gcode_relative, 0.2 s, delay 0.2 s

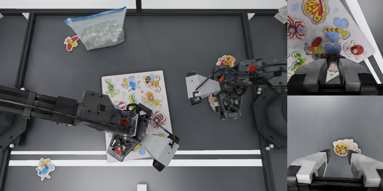R 47 -235 61, -1 -1 -100, 100 8 -2, 31. L -62 27 73, 0 3 -100, -85 53 1, 11. Camera -130 -13 704, 29 1 -96, 0 -100 -1

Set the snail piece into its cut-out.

T1 G91 G1 X3.3 Y-4.9 Z-13.6 A0.1 B0.1 C0.3 S31.6
T2 G91 G1 X-3.3 Y2.9 Z-13.8 A-0.1 B-0.1 C-0.2 S0.0
